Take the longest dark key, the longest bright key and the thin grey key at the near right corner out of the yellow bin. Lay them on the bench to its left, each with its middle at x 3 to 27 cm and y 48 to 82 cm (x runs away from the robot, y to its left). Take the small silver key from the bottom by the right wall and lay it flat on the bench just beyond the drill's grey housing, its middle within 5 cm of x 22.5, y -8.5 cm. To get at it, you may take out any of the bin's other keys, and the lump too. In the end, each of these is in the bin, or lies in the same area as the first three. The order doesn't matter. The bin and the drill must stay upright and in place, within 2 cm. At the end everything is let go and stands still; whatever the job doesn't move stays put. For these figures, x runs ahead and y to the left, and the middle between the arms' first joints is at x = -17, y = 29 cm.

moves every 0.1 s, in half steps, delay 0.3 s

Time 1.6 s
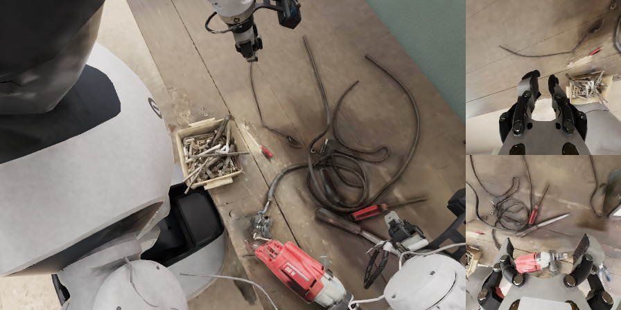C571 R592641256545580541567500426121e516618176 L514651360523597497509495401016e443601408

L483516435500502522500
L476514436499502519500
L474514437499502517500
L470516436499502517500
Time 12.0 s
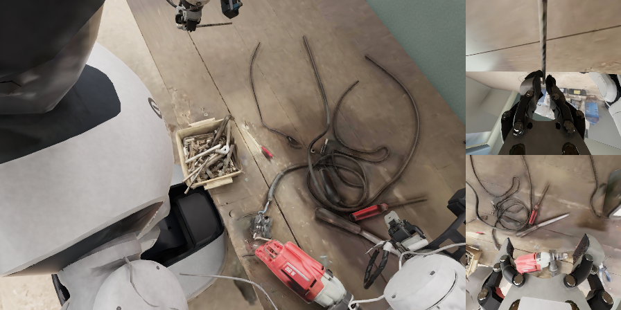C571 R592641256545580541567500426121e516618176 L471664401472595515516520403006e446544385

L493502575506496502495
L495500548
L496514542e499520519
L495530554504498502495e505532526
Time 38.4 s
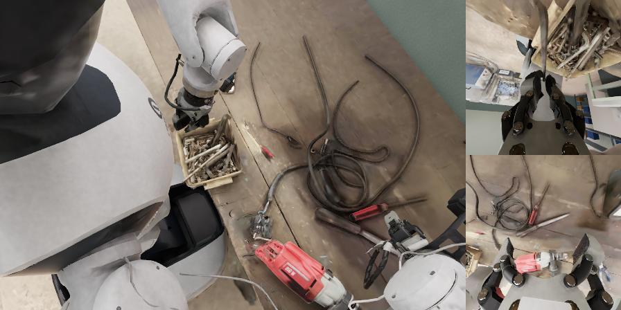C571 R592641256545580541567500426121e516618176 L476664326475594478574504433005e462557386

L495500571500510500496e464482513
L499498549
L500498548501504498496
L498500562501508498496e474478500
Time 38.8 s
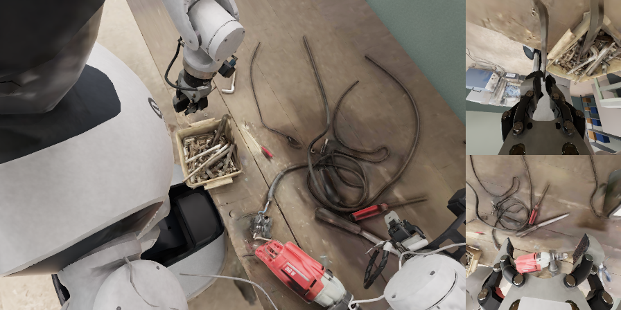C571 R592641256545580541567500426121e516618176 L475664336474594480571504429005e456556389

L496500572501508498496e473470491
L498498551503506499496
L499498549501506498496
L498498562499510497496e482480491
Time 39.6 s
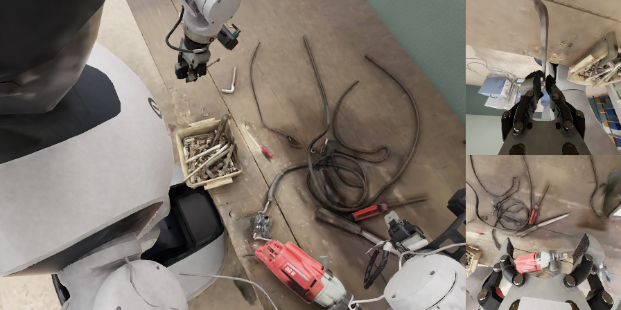C571 R592641256545580541567500426121e516618176 L475664359475595483561502421005e447550390

L497500575502510496496
L497500549
L497498549500504500496
L498498562500510500496
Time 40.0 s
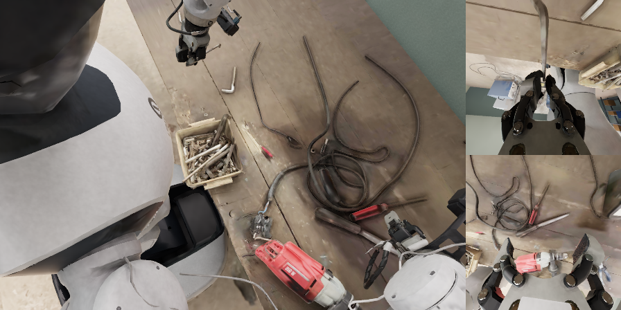C571 R592641256545580541567500426121e516618176 L475664373475596486554502416005e444548390

L500500574501510498496
L498500547e481510514
L497498549501504498496e480510518
L499498560501508498496
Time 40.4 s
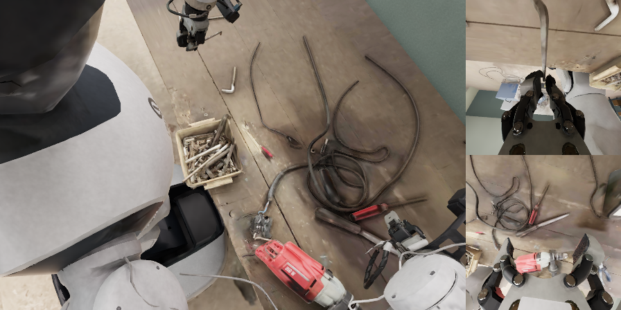C571 R592641256545580541567500426121e516618176 L474664385475596488549502413005e441548392

L500500574502510496496
L498500547501506498496
L495500548500504500496
L498498562501510498496
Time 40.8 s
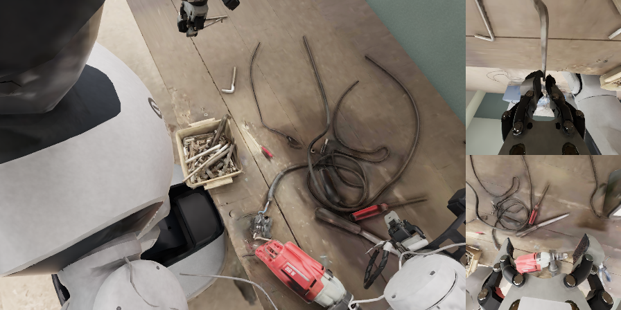C571 R592641256545580541567500426121e516618176 L474664397477597490543501410005e439550394

L497500575501510498496e483518519
L498500547e487516516
L499502545499504497496
L499500560499510497496
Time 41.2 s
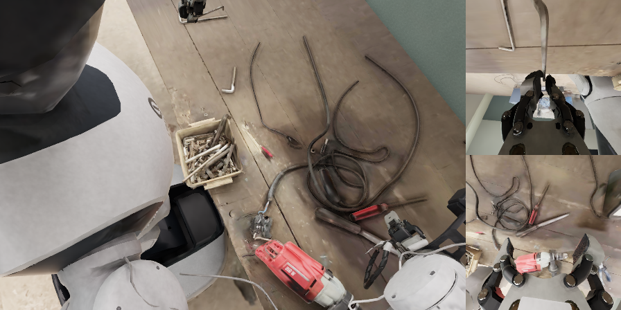C571 R592641256545580541567500426121e516618176 L474664410477597493537502407005e437552396

L496502574501510498496
L497502549501506498496
L497516544501506498496
L498528553500508500496
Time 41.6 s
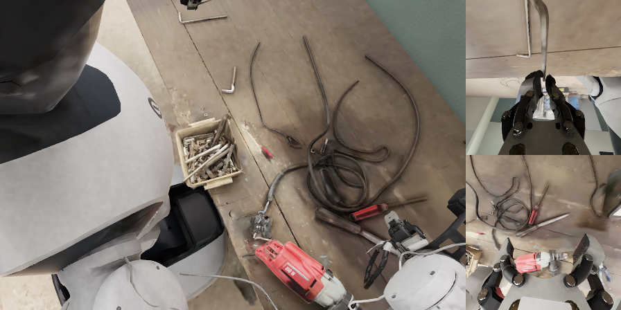C571 R592641256545580541567500426121e516618176 L474664421479597494531501405005e436555398

L496536561500508500496
L499552540e511546522
L499562517e509546521
L499560502
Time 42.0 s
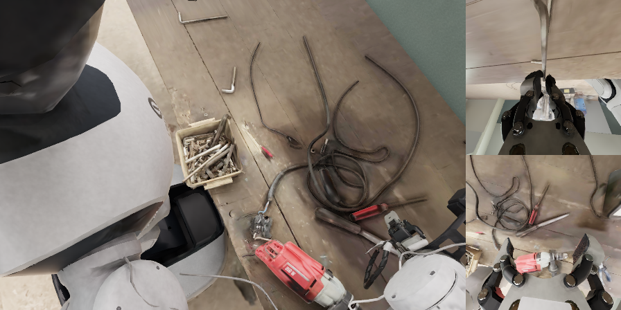C571 R592641256545580541567500426121e516618176 L474668432479598495526501403005e437560401

L499546502500502500496
L497536501
L501530498
L502526496
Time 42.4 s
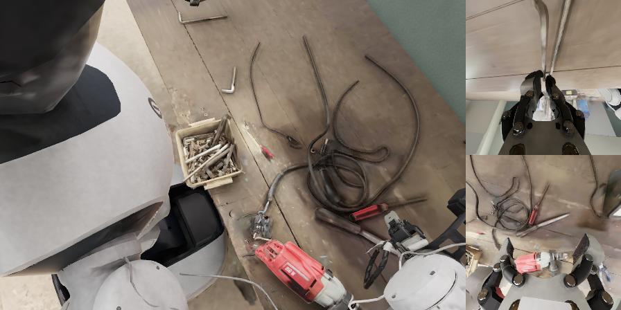C571 R592641256545580541567500426121e516618176 L474678435479598496526501403005e440567404

L502520496
L501516498
L503514499
L503512499
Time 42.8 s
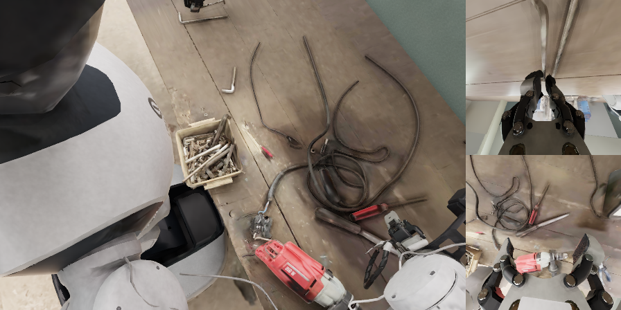C571 R592641256545580541567500426121e516618176 L473685435479598496525501403005e442571404

L503512497
L503512497
L502510496
L502504496
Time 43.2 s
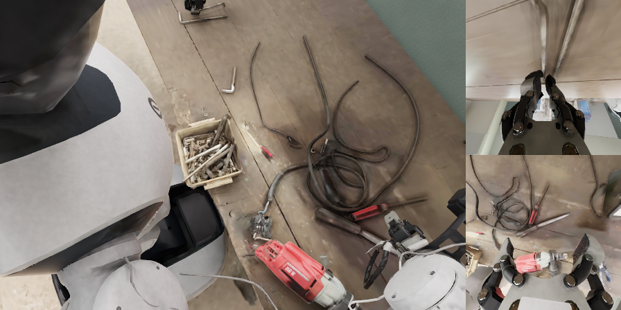C571 R592641256545580541567500426121e516618176 L473687435479598496525501403005e443572405

L503502497
L503500497
Le492504503
hold
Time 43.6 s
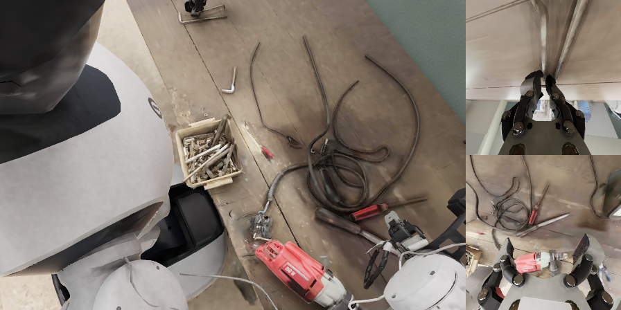C571 R592641256545580541567500426121e516618176 L473688435479598496525501403005e444573405

L502502496
hold
hold
hold
hold
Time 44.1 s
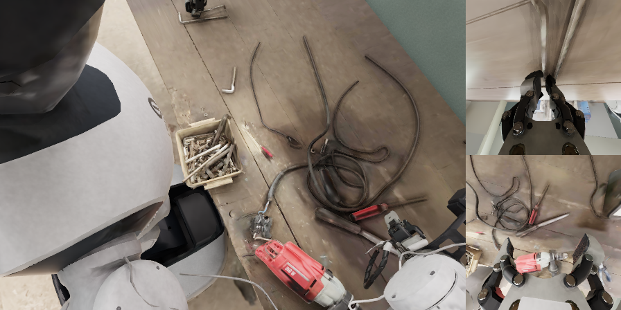C571 R592641256545580541567500426121e516618176 L474688435479598496525501403005e443574405

hold
hold
L500500500500500500514
L500500500500500500512
L500500500500500500509
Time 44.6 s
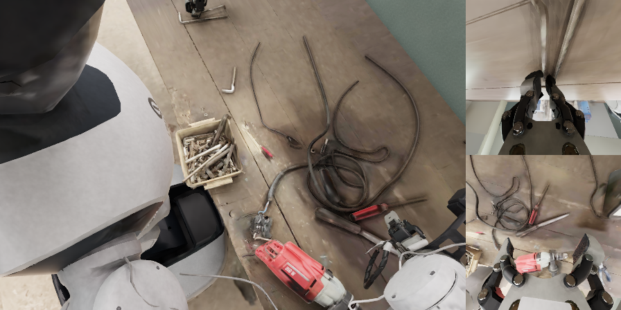C571 R592641256545580541567500426121e516618176 L474688435479598496525501403005e443574405

hold
hold
hold
L500472500
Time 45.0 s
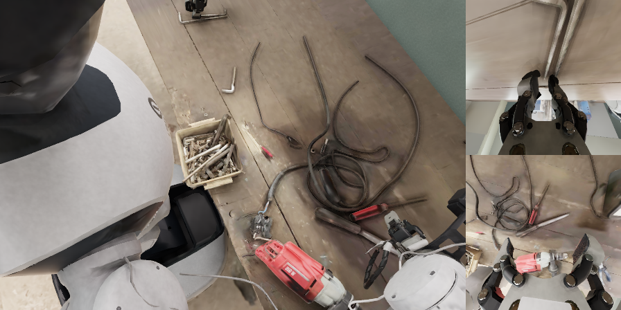C571 R592641256545580541567500426121e516618176 L474688435479598496525501403015e442573405

L500444500
L503412493
L504396484501498498500
L508424460499494497500e448464496
L510460439499492497500e460480499
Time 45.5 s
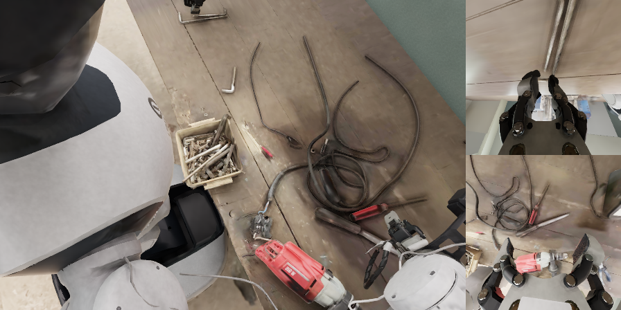C571 R592641256545580541567500426121e516618176 L473679434478598496525501403015e439569405

L509480426497494497500
L509486426498494499500
L507494425498494499500
L508498423498494499500
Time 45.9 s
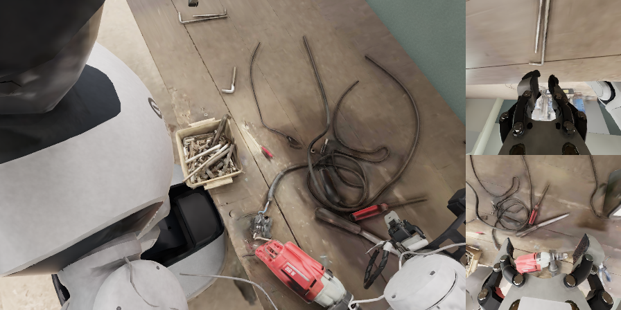C571 R592641256545580541567500426121e516618176 L474668424479598495530501405015e432563404

L505498452
L505500452498498499500e492504503
L506500438498494499500e492506503
L507500421496494498500
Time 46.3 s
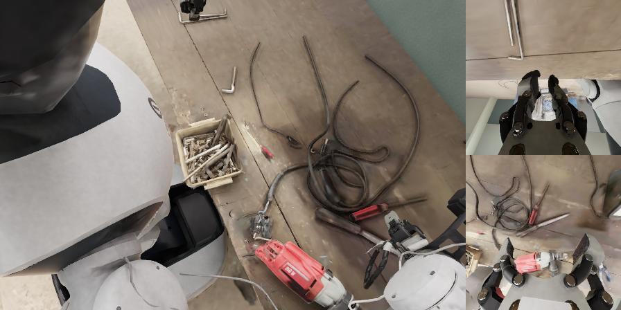C571 R592641256545580541567500426121e516618176 L475668411480598492535500406015e430561403

L505500450
L503500451500498500500
L505500440500494500500
L505500424497494501500
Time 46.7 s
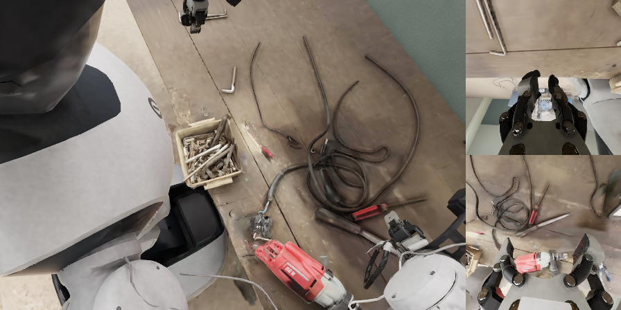C571 R592641256545580541567500426121e516618176 L476668399481598491538499408015e430561403

L503500451
L503500451498498499500e502512505
L504502437498494499500e506514507
L506502422498494499500
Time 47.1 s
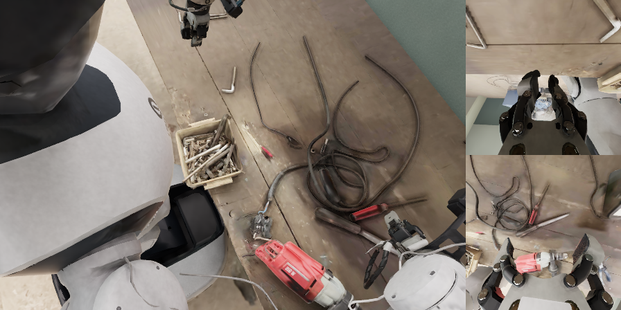C571 R592641256545580541567500426121e516618176 L477668389481598489543499410015e432561403

L503500451
L503500451498498499500
L504502437498494499500
L503502424497494501500
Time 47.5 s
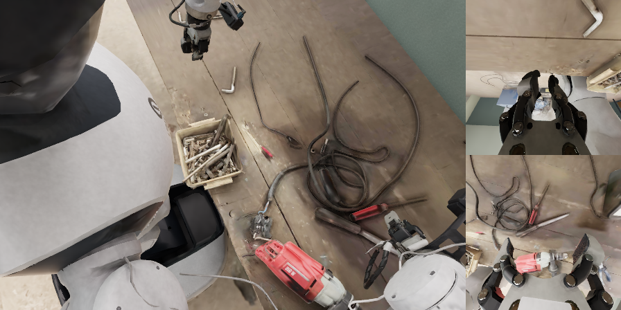C571 R592641256545580541567500426121e516618176 L477668376481598488546498411015e434563403

L500500452
L502500453500498500500e529490486
L504502437500494500500e540490482
L504500428500496500500
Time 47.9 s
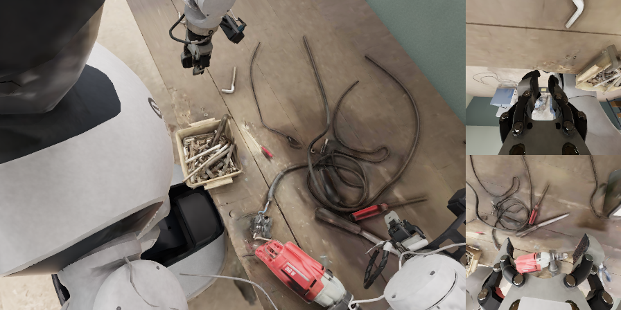C571 R592641256545580541567500426121e516618176 L478668365482597486551497414015e439564402

L501500455
L500502452498498499500
L502502436498494499500e545490475
L503502424497494501500e556484464
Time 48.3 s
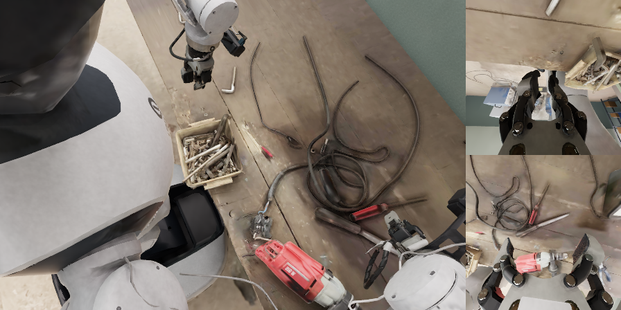C571 R592641256545580541567500426121e516618176 L479668353483597485554497416015e446563400

L504500458
L502500458500498500500
L504500439500494500500e546482461
L503502425500496500500e558474444
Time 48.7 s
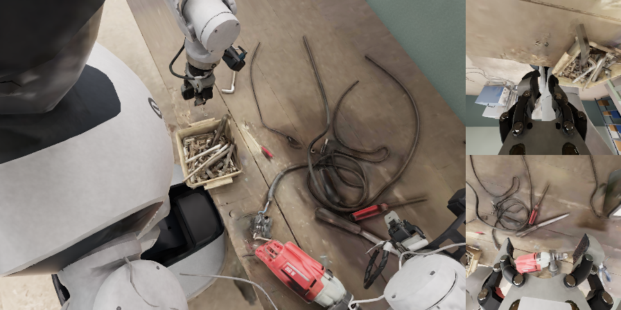C571 R592641256545580541567500426121e516618176 L480668342483597483558496419015e453562395

L504502458
L502500458501498498500
L505500440498492499500e540470439
L504500426498494499500e547466422
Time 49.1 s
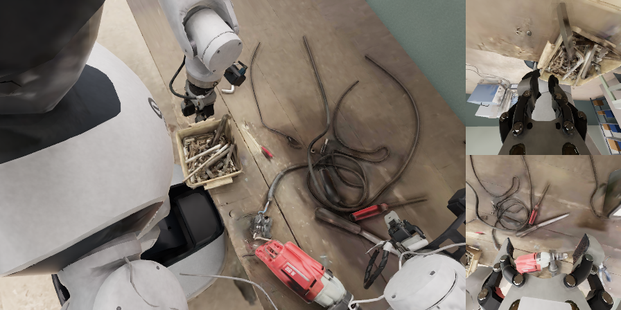C571 R592641256545580541567500426121e516618176 L480668330484597482561496421015e462559388

L506502464
L506502459501498498500
L507500447500494500500e528484442
L504500443500496500500e528484438
